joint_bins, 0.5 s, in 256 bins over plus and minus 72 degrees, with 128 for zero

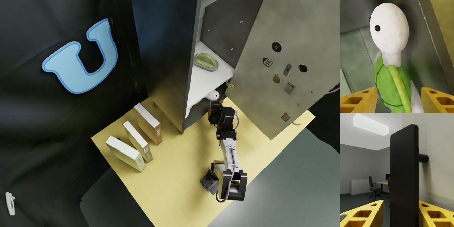R joints 66 57 54 61 -56 51, -39 -55 520, -64 61 47, 69 72 1, 29. L joints -44 54 32 -3 -19 93, 273 123 194, 84 -36 -40, -27 35 -90, 43. Camera -37 668 1264, 35 -29 -89, -64 -77 0

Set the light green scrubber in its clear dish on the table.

128 128 128 128 128 128 79 109 123 162 91 115 80 225
